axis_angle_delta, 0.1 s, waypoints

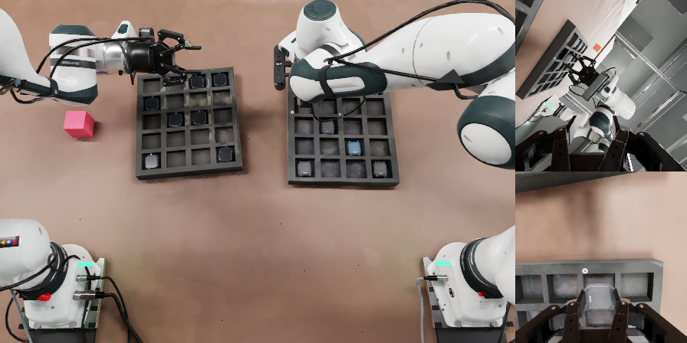R 491 -125 76, 0 0 -100, 100 -2 0, 45. L 500 162 250, -6 -100 0, 64 -4 76, 57. Camera -91 3 1028, 34 1 -94, 0 -100 -1

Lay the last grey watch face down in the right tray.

right position: -0.3 0.0 0.0; rotation: -0.56 0.45 0.70 0.2; gripper: 0.5
left position: 0.2 0.0 0.0; rotation: -0.32 -0.36 0.88 0.4; gripper: 5.7
